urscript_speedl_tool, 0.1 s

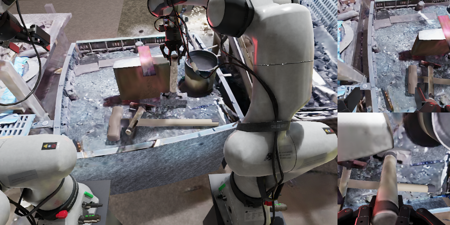R 29 612 814, 5 95 -31, 99 -2 12, 38. L -416 355 537, -4 87 49, 100 0 8, 89. Camera 904, 0 78 63, 100 0 0

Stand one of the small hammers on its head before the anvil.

speedl(in_tool([0.000, 0.000, 0.000, 0.00, 0.00, 0.00]), a=5) # right
rq_move(255) # right
speedl(in_tool([0.000, 0.000, 0.000, 0.00, 0.00, 0.00]), a=5) # left
rq_move(1) # left
